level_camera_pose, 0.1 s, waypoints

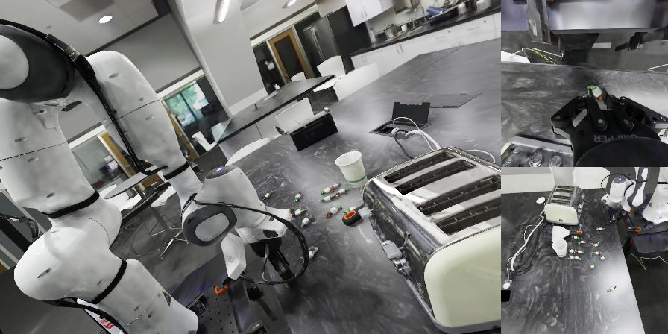R -146 484 487, 1 100 0, -26 0 96, 27. Camera 512, -17 31 93, 88 47 0
R464621372501600500474500596027

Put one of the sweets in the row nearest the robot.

R463624371500600500472500596000
